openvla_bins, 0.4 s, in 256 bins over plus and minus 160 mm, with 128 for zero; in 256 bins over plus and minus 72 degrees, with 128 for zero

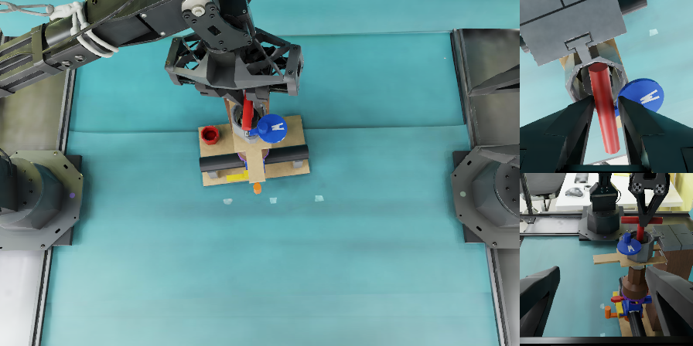R 234 -55 405, -99 4 15, 0 -96 27, 60. L -15 -101 520, 19 25 95, 96 14 -23, 16. Camera 784, -2 -26 -96

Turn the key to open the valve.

128 128 128 128 128 128 226 128 128 128 144 148 207 58
